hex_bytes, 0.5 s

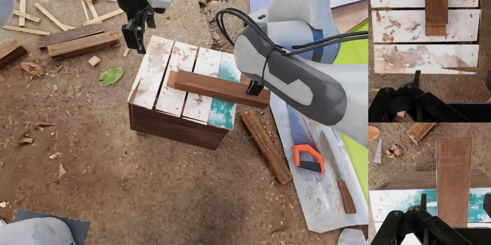R 316 618 346, 13 99 -6, -25 -2 -97, 76. L 5 550 404, 27 95 -12, -25 -6 -97, 85. Camera 732, 17 93 32, 98 -18 0

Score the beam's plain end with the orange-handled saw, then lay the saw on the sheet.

B018647EC80B81D7FA24BA5D7CA9907FF80A800082
